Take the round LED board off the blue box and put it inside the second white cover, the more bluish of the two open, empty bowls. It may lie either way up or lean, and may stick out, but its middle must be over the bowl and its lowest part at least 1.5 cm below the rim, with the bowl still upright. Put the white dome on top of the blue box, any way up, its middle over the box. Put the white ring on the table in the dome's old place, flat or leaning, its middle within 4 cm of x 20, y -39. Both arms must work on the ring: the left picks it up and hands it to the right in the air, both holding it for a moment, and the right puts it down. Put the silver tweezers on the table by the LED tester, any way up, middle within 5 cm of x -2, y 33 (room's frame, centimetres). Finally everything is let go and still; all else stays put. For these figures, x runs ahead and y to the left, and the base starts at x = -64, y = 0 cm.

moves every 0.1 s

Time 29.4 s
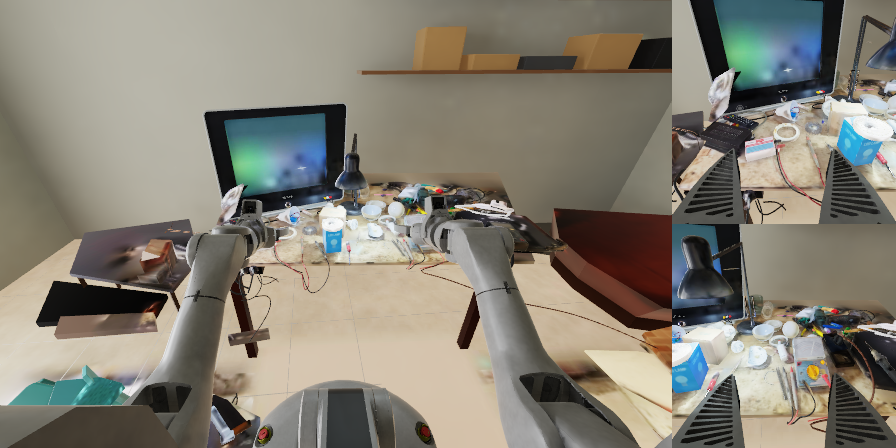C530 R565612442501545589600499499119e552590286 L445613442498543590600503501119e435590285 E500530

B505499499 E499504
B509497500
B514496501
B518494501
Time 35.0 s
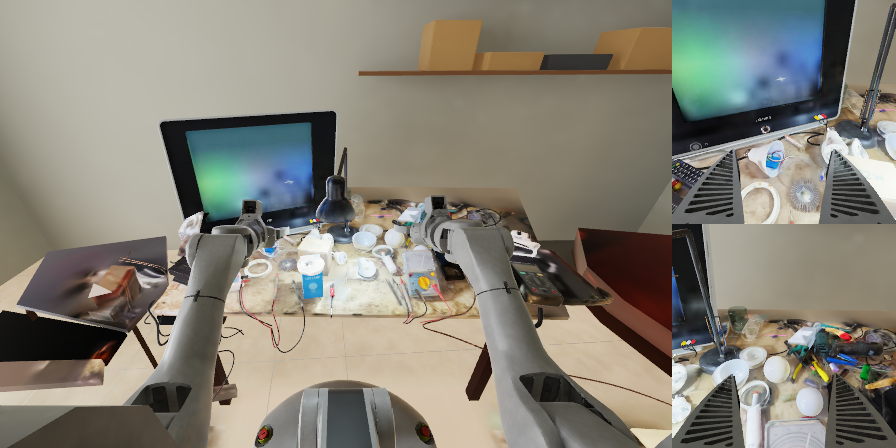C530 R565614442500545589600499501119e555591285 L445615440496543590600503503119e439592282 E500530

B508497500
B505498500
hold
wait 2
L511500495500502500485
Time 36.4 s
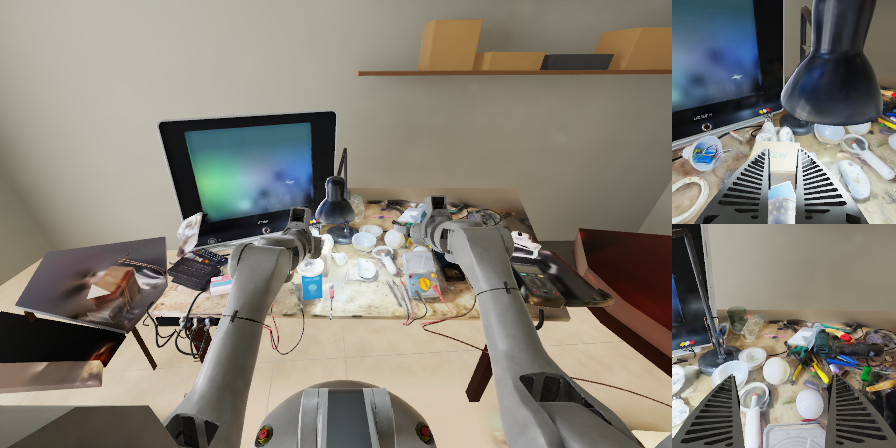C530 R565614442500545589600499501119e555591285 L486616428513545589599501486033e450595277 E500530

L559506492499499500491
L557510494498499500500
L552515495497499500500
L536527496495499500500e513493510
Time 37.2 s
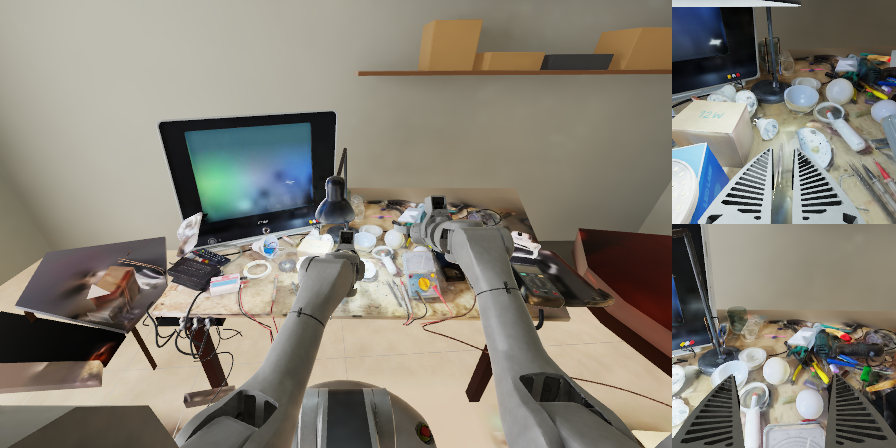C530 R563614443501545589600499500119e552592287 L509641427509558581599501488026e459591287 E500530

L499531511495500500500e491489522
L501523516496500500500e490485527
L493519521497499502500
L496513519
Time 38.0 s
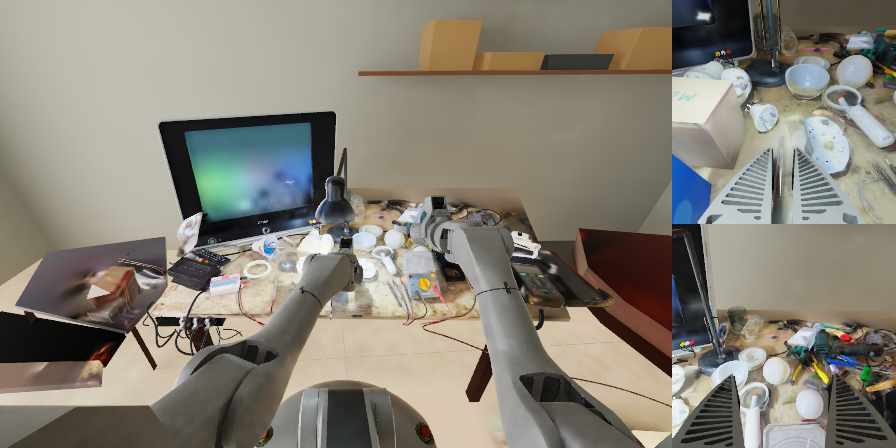C530 R563614443501545589600499500119e552592287 L509654435509564577599500488026e457583300 E500530

L496499502
L499499501
hold
hold
L500506505
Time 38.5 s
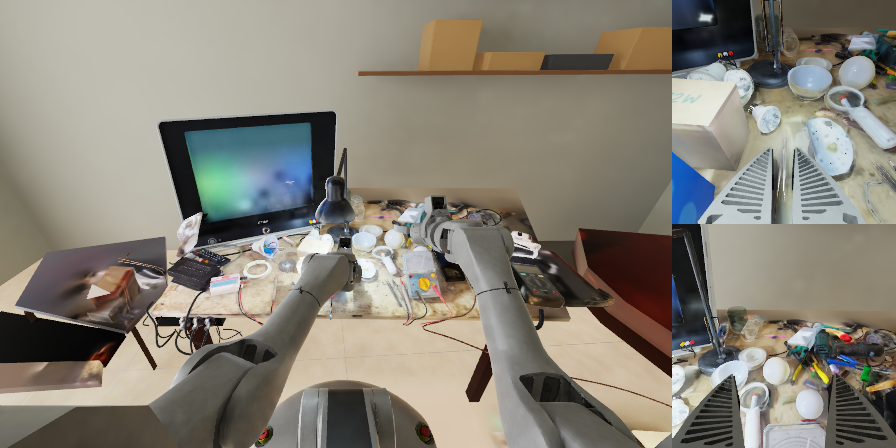C530 R563614443501545589600499500119e552592287 L508654436509563577599500488026e456582301 E500530

L501512509
L503510507
L504505505
L503503504e496492509
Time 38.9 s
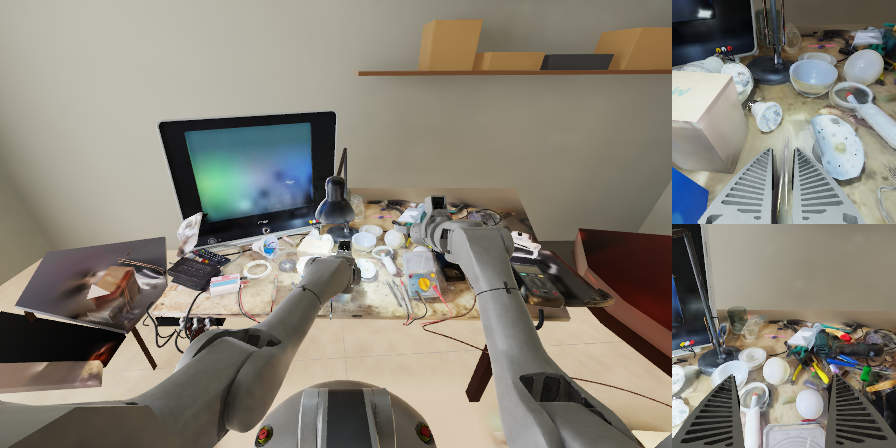C530 R563614443501545589600499500119e552592287 L507658438508563577599501489026e457579304 E500530

L503501503e495493508
L494500504500500501494
L497501501500500500494
L500502500500500500491
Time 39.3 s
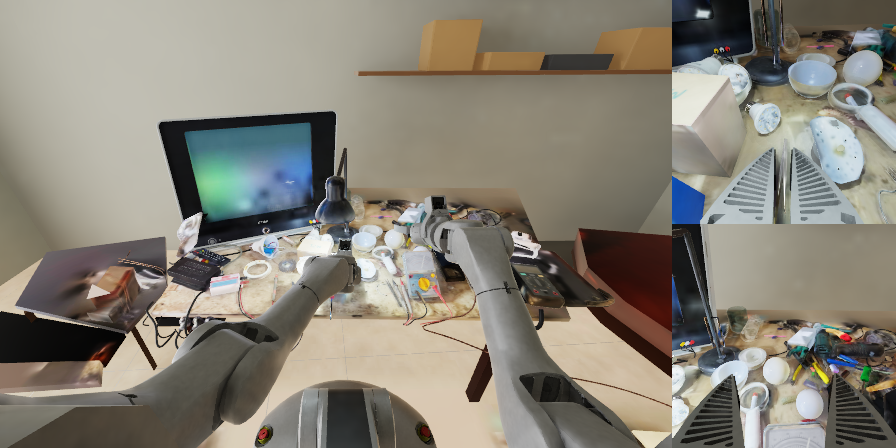C530 R563614443501545589600499500119e552592287 L508658439509563577599500488018e456577306 E500530

L501502499500501500494
hold
hold
L501502499
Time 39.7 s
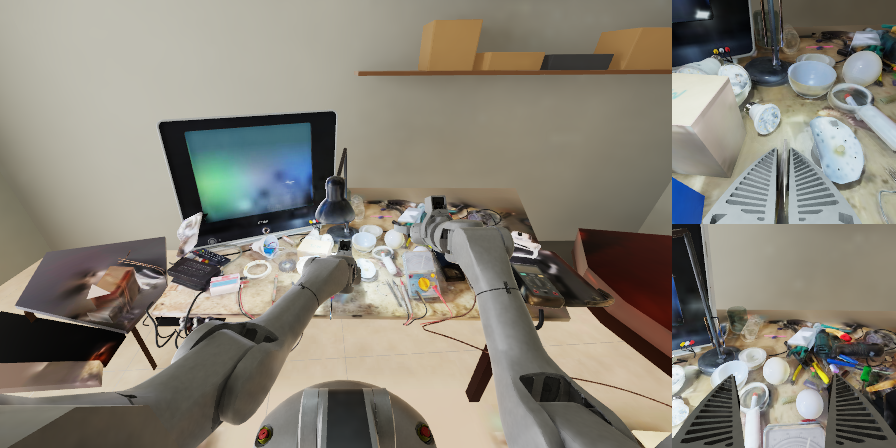C530 R563614443501545589600499500119e552592287 L508658439509563577599500488014e455577306 E500530

hold
L500501499499500500494
L500500500499500500494
hold
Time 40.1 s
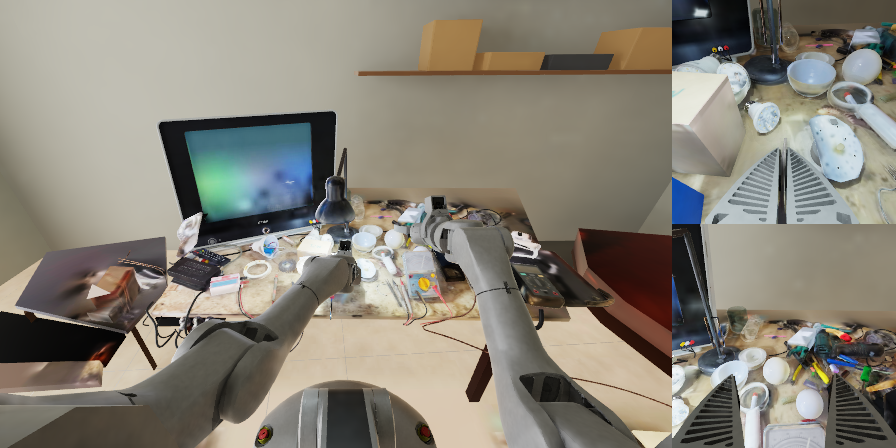C530 R563614443501545589600499500119e552592287 L508658439509564577599501487007e455577306 E500530

hold
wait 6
L500491496
L500483492
L497479484502499500500
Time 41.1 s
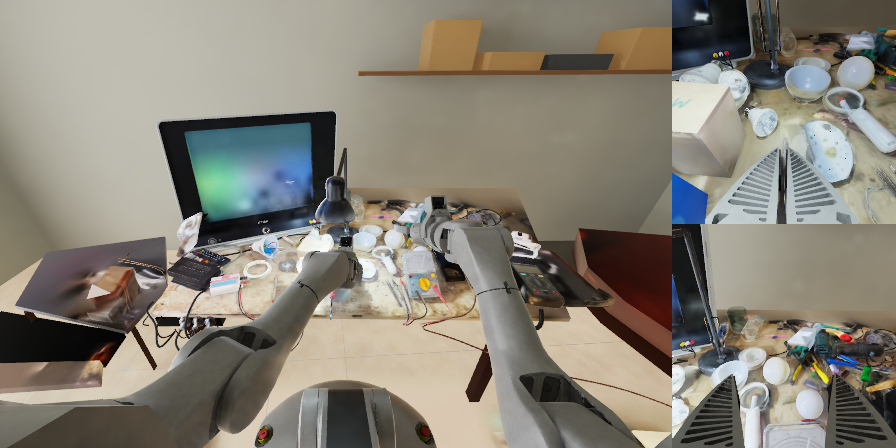C530 R563614443501545589600499500119e552592287 L509653437510563577599500487007e455580303 E500530

L496479477503499500500
L497486478502500500500
L498492482502500500500
L498497491e492506493
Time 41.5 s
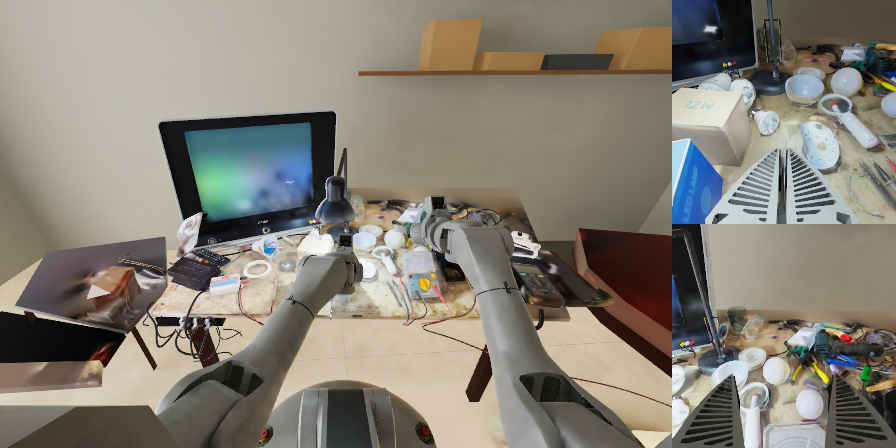C530 R563614443501545589600499500119e552592287 L509647430510561579599499488007e452587295 E500530

L499501496e493501500
L495499501
L498498502
L499498501
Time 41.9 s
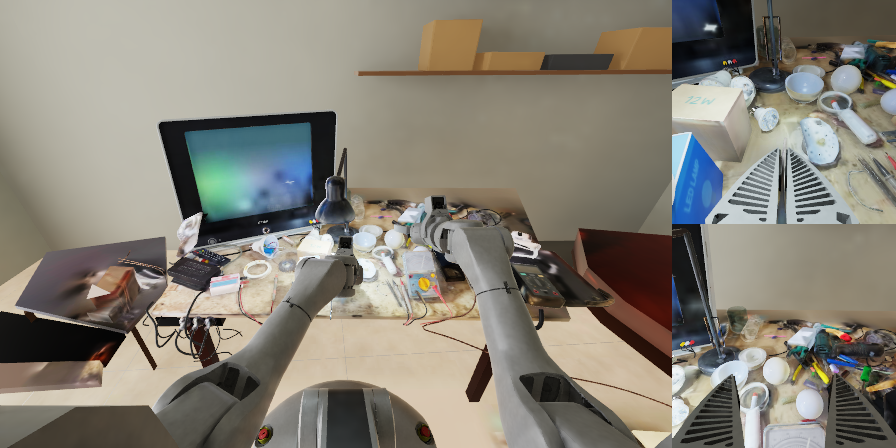C530 R563614443501545589600499500119e552592287 L508647429510561579599500488007e451587294 E500530

L499498501
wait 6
L501489498501501500500
L502477496502501500500
L503462491504501499500
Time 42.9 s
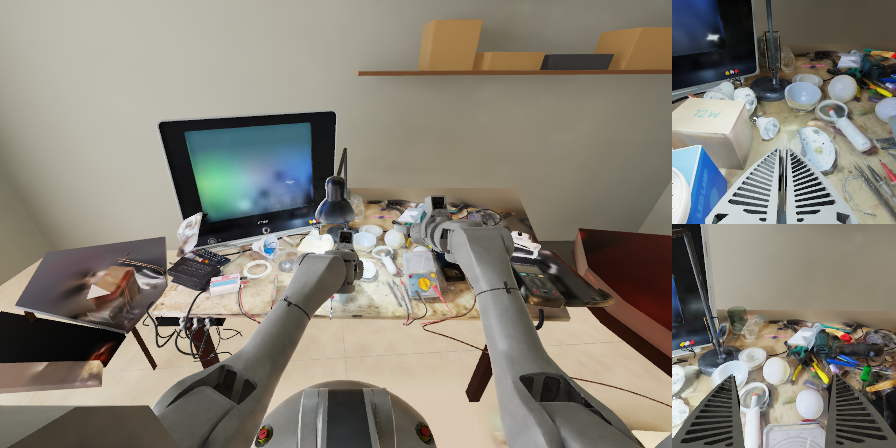C530 R563614443501545589600499500119e552592287 L508641429510559580599500487007e450588294 E500530

L504450488505502499500
L500448488506502499500
L496449488506502499500
L479463489504503500500
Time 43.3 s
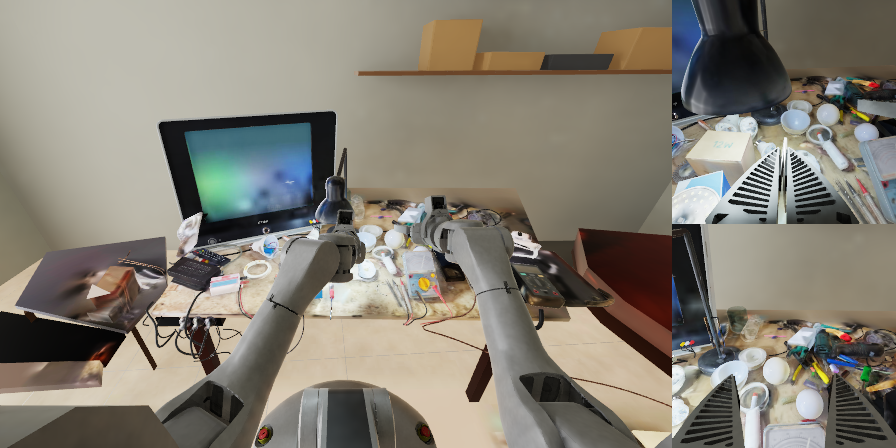C530 R563614443501545589600499500119e552592287 L508618425514550585599500484007e446591289 E500530

L463474492502504500500
L449490495500505501500
L442501496500506501500
R490501494501498500500 L437506496499505501500
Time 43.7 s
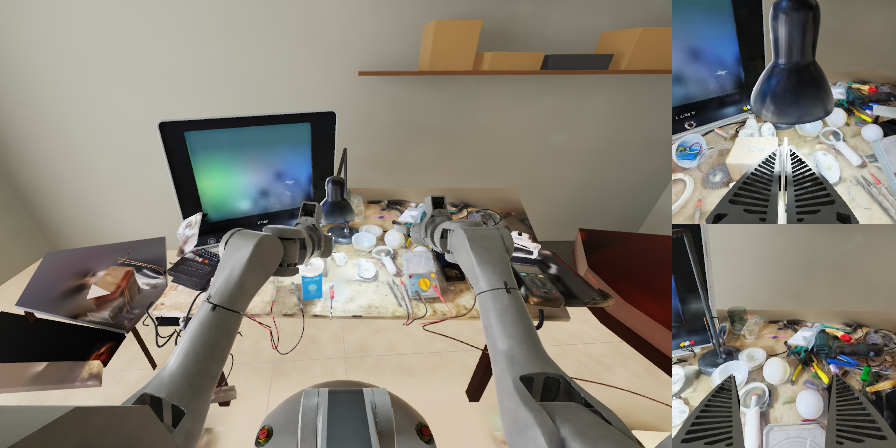C530 R563614443500545589600499500119e552592286 L489612423521549585597499477007e429590284 E500530

R481502488501496500500 L436507496499505502500
R465506479502493501500 L437507496499506502500e443482483
R455508472503491501500 L436507496499505501500
R450510468503490502500 L435511495499506502500
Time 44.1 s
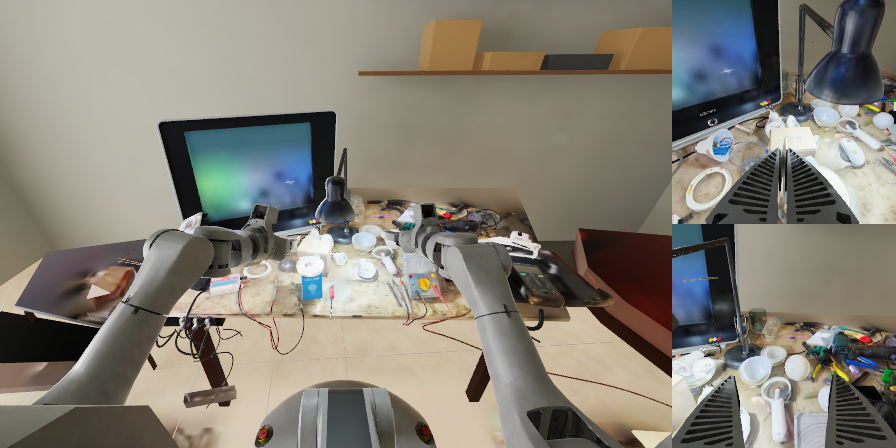C530 R548615435491541591599500510119e551596276 L464614421528550582595499468007e408584278 E500530

R450510467503490502500 L438517493498507502500
R450510467503489501490 L438523491497508503500
R450510467504489501490 L440527489496509503500
R451509467504490501500 L440531488496509504507
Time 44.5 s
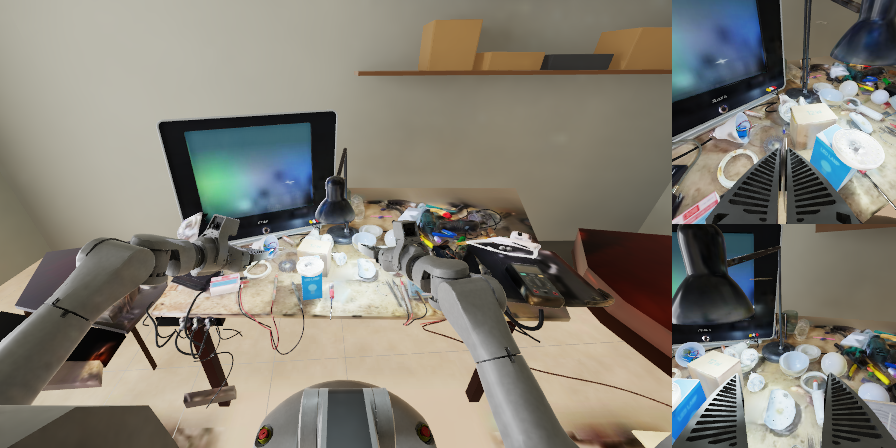C530 R528617423477536590597501525108e551600262 L443623417538554576590499456006e393571272 E500530

R450510466503490502500 L440533488496510504500
R450509467503490501500 L444534486496511504500
R451509467503490501500 L442531488496510504500
R452508468503490501500 L444529489496510504500
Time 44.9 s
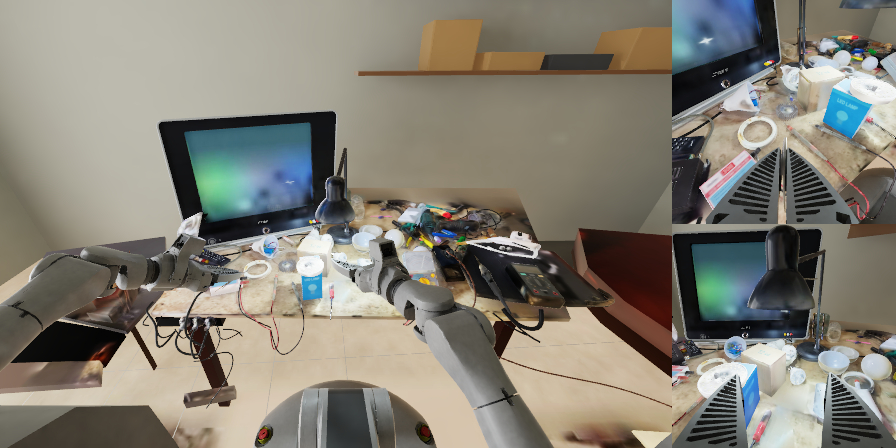C530 R509620411465532588593501537108e552601252 L425636411546559566582499443006e387562272 E500530

R453508468504490501500 L444527491497510503500
R459507472503491501500 L457527497499507502500
R465508476502493501500 L469526502500504502500
R472508491502495500500 L488526504
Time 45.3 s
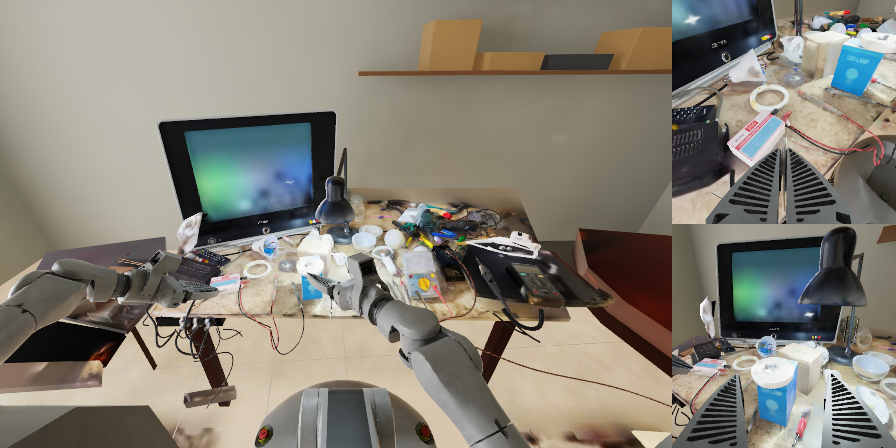C530 R491622400453527584587501549108e553601245 L406651407551564558575500434006e390559285 E500530

R478511503501497500500 L498523507
R485506511 L503516504
R489502513 L504510502
R494499509 L503505501
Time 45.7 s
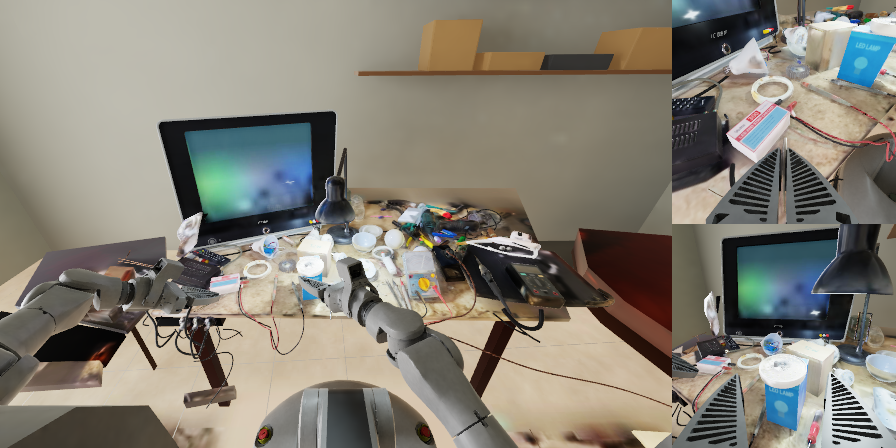C530 R485626403451527583586501551108e551601249 L406657409551563559575501434006e394559291 E500530

R497498503 L503502500
R499498501 L502501499
R499498500 L502502498
R499498500 L502502498
R499498500 L501501499
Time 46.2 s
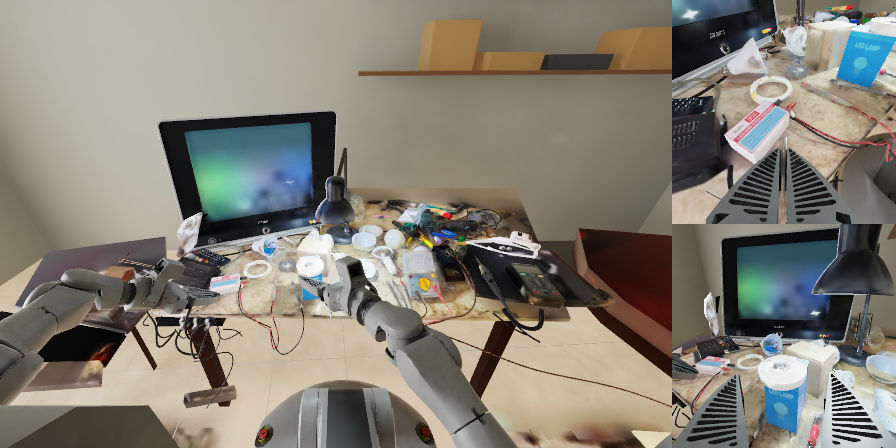C530 R485626404451526583586501551108e550601250 L406657409551563558575501434006e395559292 E500530

R499498500
hold
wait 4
R494504509
R488507518
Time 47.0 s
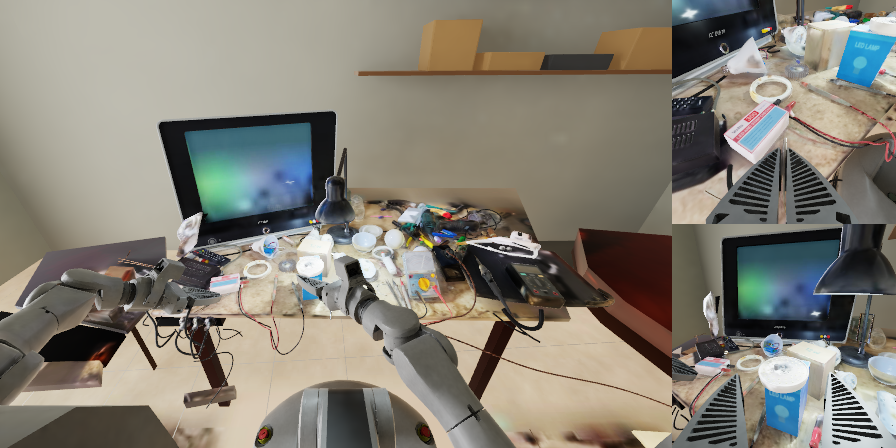C530 R484626405451526583586500551108e550601250 L406657409551563558575500434006e395559292 E500530

R486508524
R486508525
R489506520
R492504514
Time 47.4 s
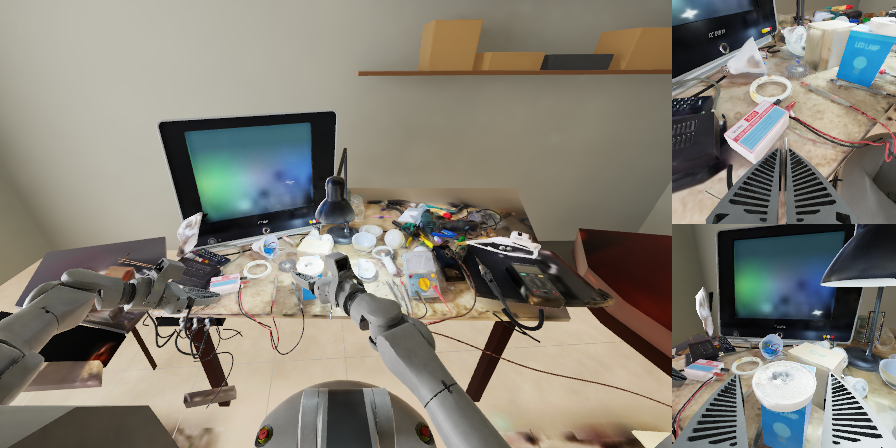C530 R479630413451526583586500551108e546599260 L406657409551563558575500434006e395559292 E500530

R496502507500500500486
R499501503500500500486
R500501501500500500495
hold
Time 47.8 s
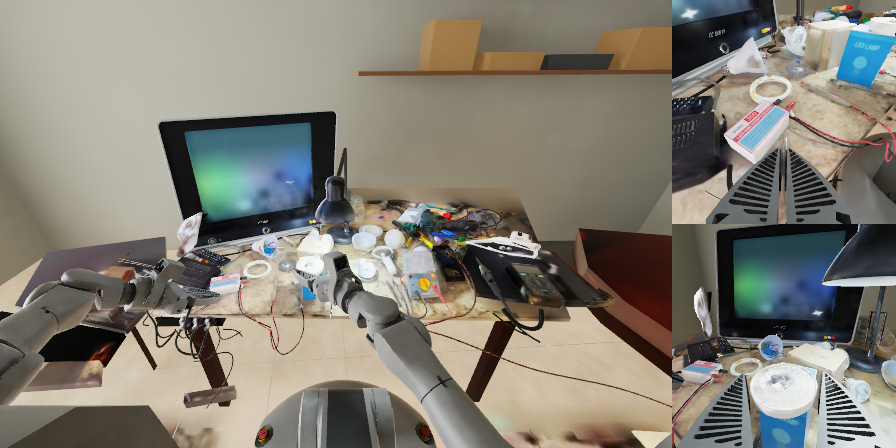C530 R478630415451526583586500551093e545599262 L406657409551563558575501434006e395559292 E500530

hold
hold
R500501500500500500480 L500500500500500500523
R500500500500500500480 L500500500500500500523
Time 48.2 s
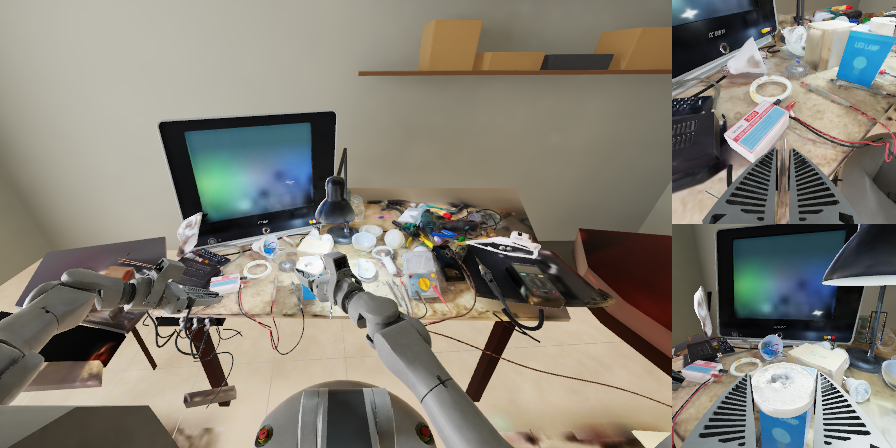C530 R478630415451526583586500551082e545599262 L406657409551563558575501434015e395559292 E500530

R500500500500500500492 L500500500500500500513
R500500500500500500493
R500500500500500500493
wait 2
R501491500 L500491500
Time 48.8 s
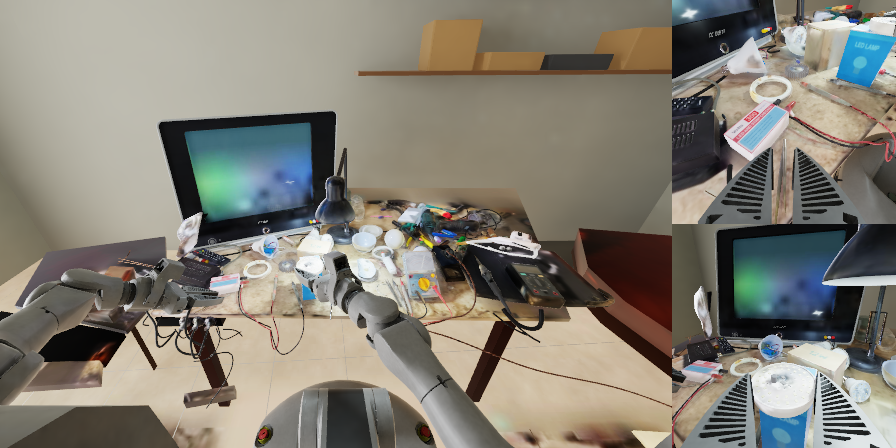C530 R478629415451526583586500551081e545599262 L407657409551563558574501433027e394559291 E500530

R501482500 L500482500
R511486499 L500476496499498500500
R520493499499501499490 L503475493498496501500
R538502499497502499490 L514484483496492502500
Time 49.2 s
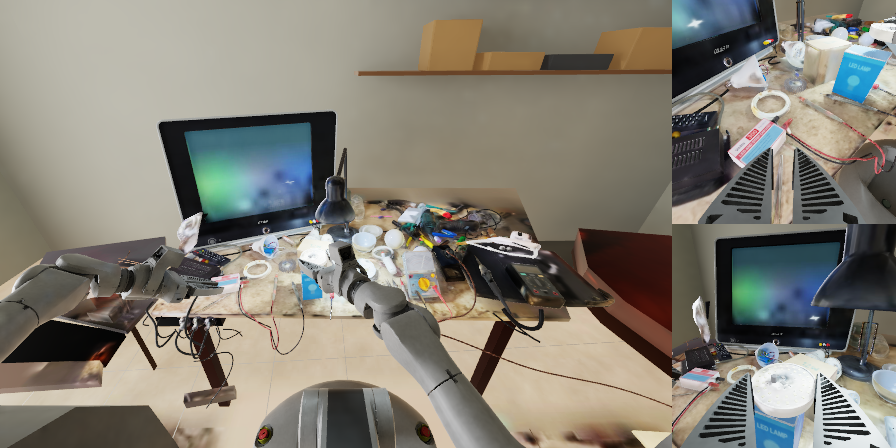C530 R481623416452525584586499550081e546599261 L409647409550564559576500435027e389558283 E500530

R549506498497502500490 L522492475494489503500
R556510498496502498490 L526502469493491504500
R556511497494502497490 L523504472494492504500
R557509498492503496490 L517503480495494502500
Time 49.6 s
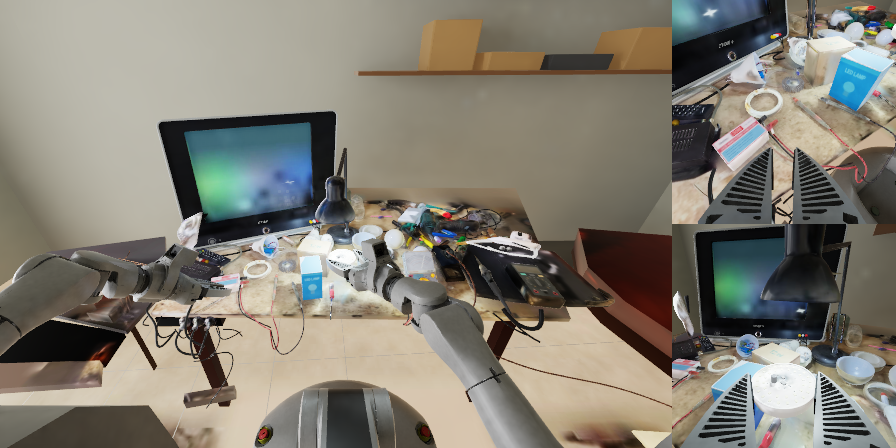C530 R502624416454530584588500548081e555601260 L417643402538569562585501447027e384559268 E500530

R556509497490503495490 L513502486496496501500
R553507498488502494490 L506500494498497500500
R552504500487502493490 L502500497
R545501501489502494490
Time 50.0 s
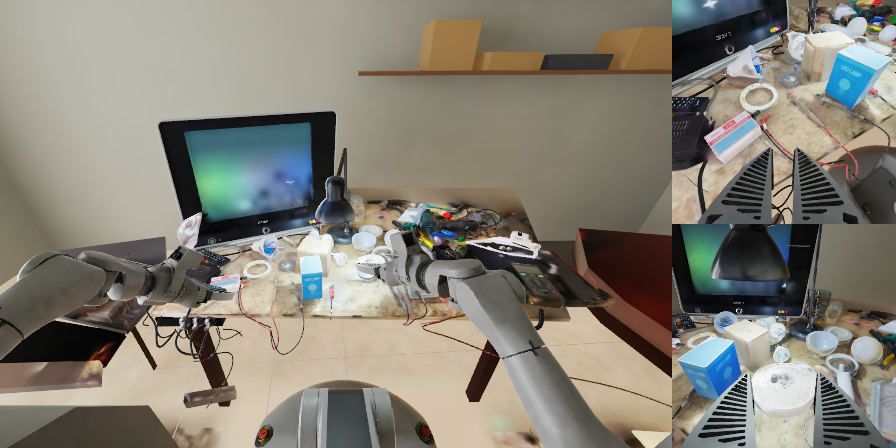C530 R526627416461549578590500544074e564600267 L420644398535571561587500450027e384560266 E500530

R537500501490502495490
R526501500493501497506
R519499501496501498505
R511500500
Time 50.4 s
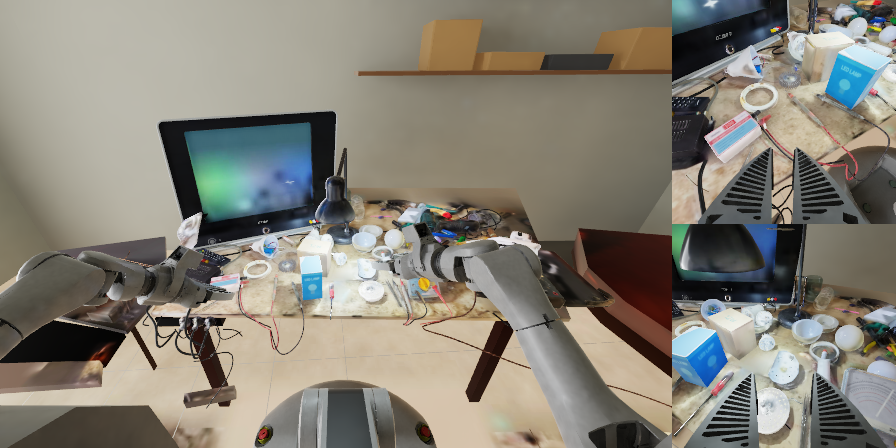C530 R535628416465557575590499543072e568598273 L420643398535571561587500450027e384560266 E500530

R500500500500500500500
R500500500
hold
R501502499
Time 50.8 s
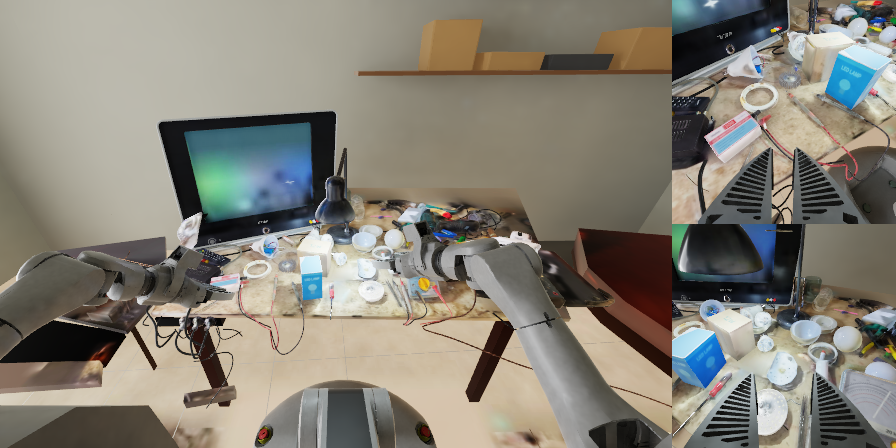C530 R535627416465556575590499543072e569598274 L420643398535571561587499450027e384560265 E500530

R501502499
hold
R494509499499499500511
R489517499499497500511
R480527499500495501527
R477534499500494501523
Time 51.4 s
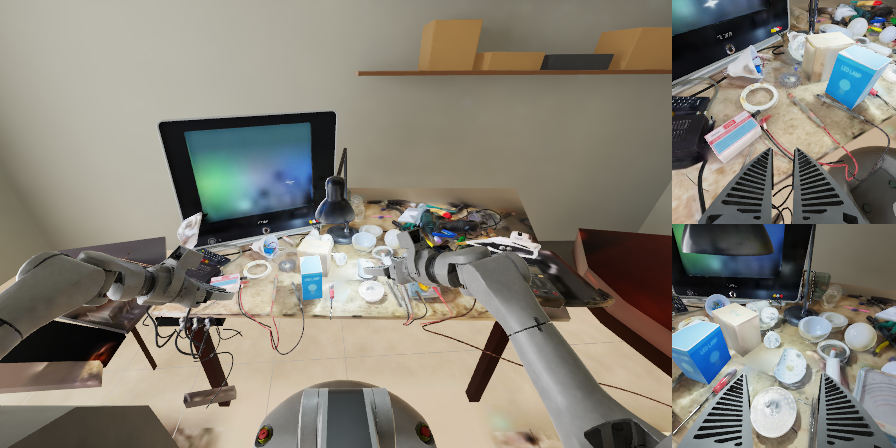C530 R531633417462556573589499546092e568598273 L420643398535571561587499450027e384560265 E500530

R483536497499495501512
R492533498
R497525499
R499519498
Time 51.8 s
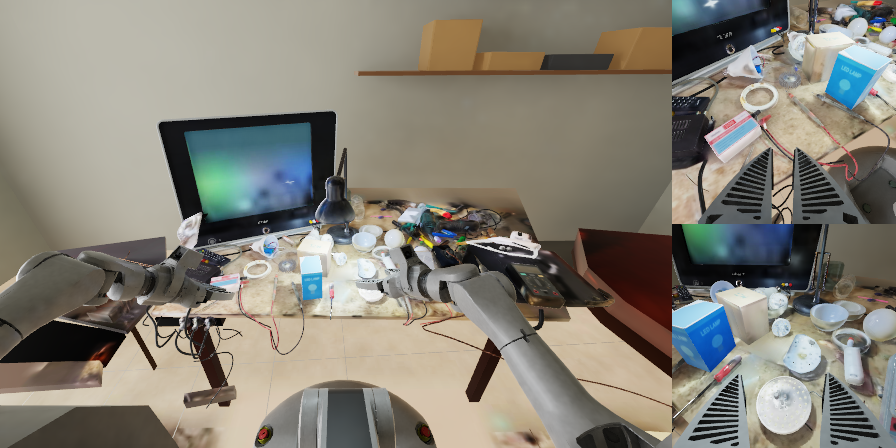C530 R526645417458556571586501550103e567598272 L420643398535571561587499450027e384560265 E500530

R500510498
R499505498
R499503499
R500503499
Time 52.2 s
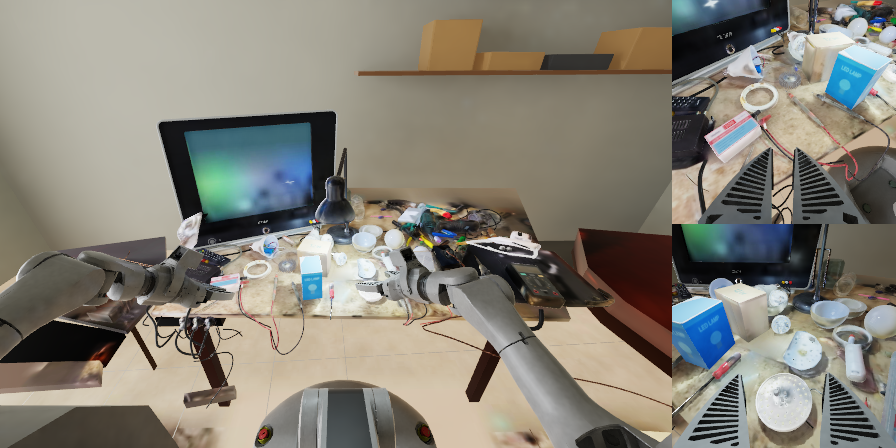C530 R526647416458556571587501550103e567598272 L420643398535571561587499450027e384560265 E500530

R500502499
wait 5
R500508500
R499515500
R500520499
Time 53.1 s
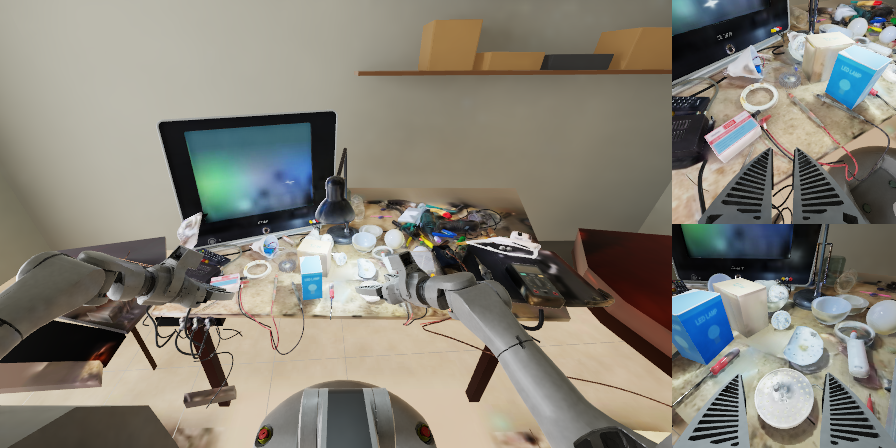C530 R526650416458556571586501550103e567599271 L420643398535571561587499450027e384560265 E500530

R500520499
R500516499
R500512500
R500506500500499500492
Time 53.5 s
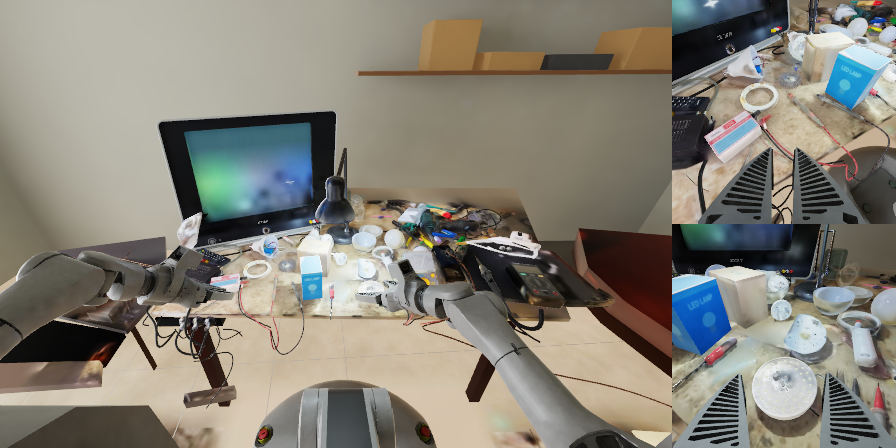C530 R526657416458557571586501550103e566599271 L420643398535571561587499450027e384560265 E500530

R500502500500499500492
hold
R501498501
R500498501
R500498502
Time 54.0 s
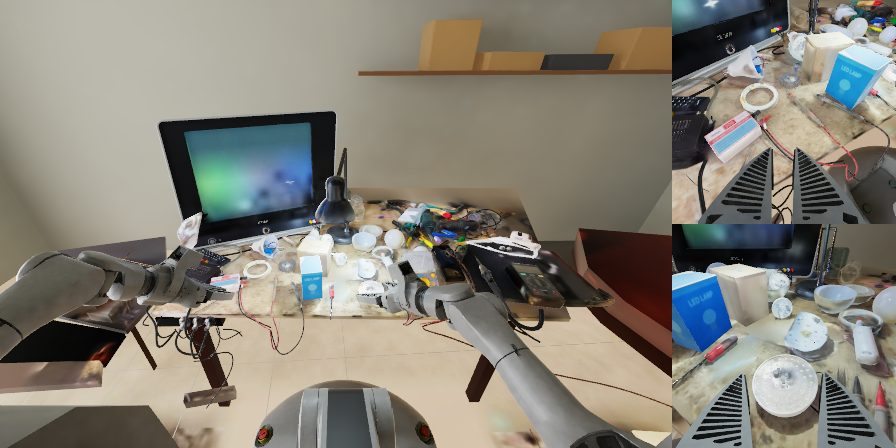C530 R526658416458557571586501551094e566599271 L420643398535571561587499450027e384560265 E500530

R500498502501500500479
R500499501500500500479
R500500500500500500492
R501501499500500500494
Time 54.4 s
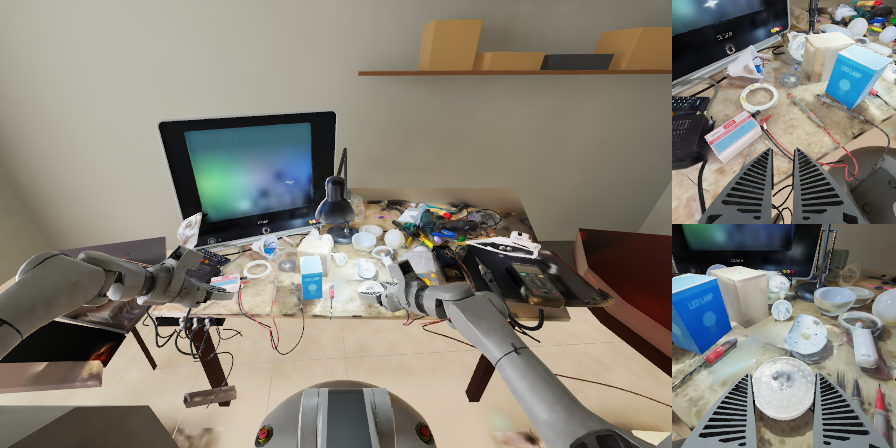C530 R526657416458556571586501551080e566599271 L420643398535571561587499450027e384560265 E500530

R501501500500500500494
R500501500500500500494
R500488500500500500504
R500476500
R505463499499501499500
R510455499
